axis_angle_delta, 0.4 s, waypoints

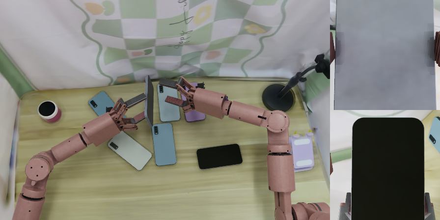R 510 2 198, 39 88 -26, -21 -19 -96, 79. L 465 49 198, 50 -86 5, 22 18 96, 71. Camera 144 -2 1015, 35 0 -94, 0 -100 0

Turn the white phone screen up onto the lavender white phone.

right position: -1.2 3.9 -0.5; rotation: 0.79 -0.10 -0.61 0.8; gripper: 8.1
left rotation: 0.81 0.14 -0.58 0.1; gripper: 5.5
